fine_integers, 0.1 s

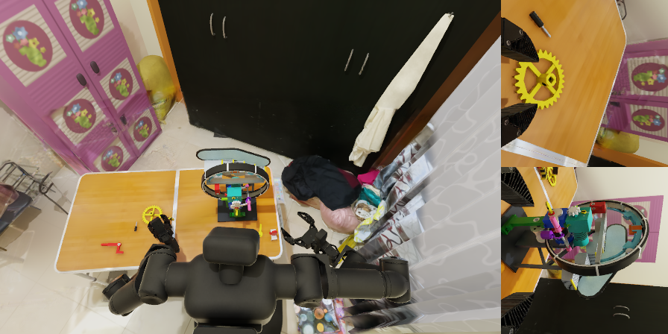R 324 -231 301, 71 69 -15, 70 -72 2, 105. L 388 457 69, 68 54 -49, 63 -78 1, 55. Camera -142 -42 1521, 52 -1 -85, 2 -100 2
32419,-23052,30074,-19134,-7973,-16668,10507,38842,45725,6871,-23193,-8252,-13529,5476

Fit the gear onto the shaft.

30484,-26619,32202,-19385,-9059,-15205,10471,39624,46607,5706,-22745,-8953,-13134,5383
